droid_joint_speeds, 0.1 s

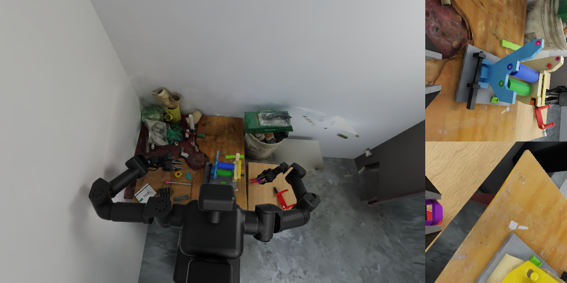R joints -33 -60 53 -67 -2 -49 72, 335 -323 81, -22 53 -82, 79 59 18, 30. L joints -77 93 -101 -118 47 1 -44, 339 251 221, 15 -76 -63, -98 -20 0, 30. Camera -85 14 1424, 47 2 -88, 9 -100 2

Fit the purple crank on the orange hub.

[-0.02, 0.26, 0.04, 0.37, -0.74, 0.20, 0.36, 0.88, 0.00, 0.00, 0.00, 0.00, 0.00, 0.00, 0.00, 0.72]
